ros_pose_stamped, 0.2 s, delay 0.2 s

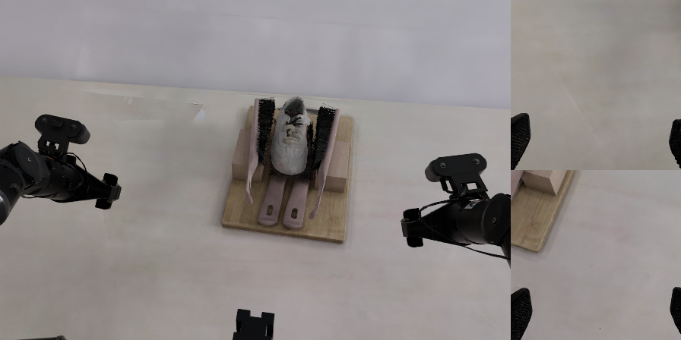R 286 -262 184, 55 16 -82, 28 -96 0, 99. L 292 314 174, 56 -9 -82, -15 -99 1, 99. Camera -222 -38 885, 63 8 -77, 13 -99 0
right_pose: {position: {x: 0.2859, y: -0.2621, z: 0.1836}, orientation: {x: -0.945, y: -0.133, z: -0.296, w: 0.042}}
right_gripper: {position: 0.0989}
left_pose: {position: {x: 0.2922, y: 0.3141, z: 0.1743}, orientation: {x: 0.952, y: -0.073, z: 0.295, w: 0.026}}
left_gripper: {position: 0.0994}

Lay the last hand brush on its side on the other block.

right_pose: {position: {x: 0.2770, y: -0.2678, z: 0.1848}, orientation: {x: -0.943, y: -0.146, z: -0.297, w: 0.046}}
right_gripper: {position: 0.0994}
left_gripper: {position: 0.0998}
